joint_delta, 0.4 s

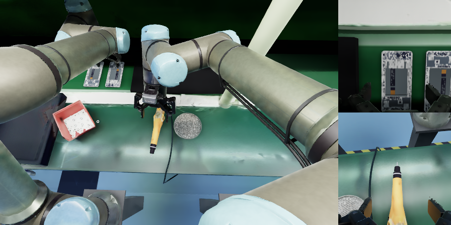R joints 111 -78 104 -94 -78 27, 333 69 163, -43 6 -90, 13 99 0, 88. L joints 83 -63 96 -124 -91 -6, 630 318 101, 0 -1 -100, 0 100 -1, 87. Camera 77 2 783, 41 2 -91, 3 -100 -1

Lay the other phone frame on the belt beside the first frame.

done
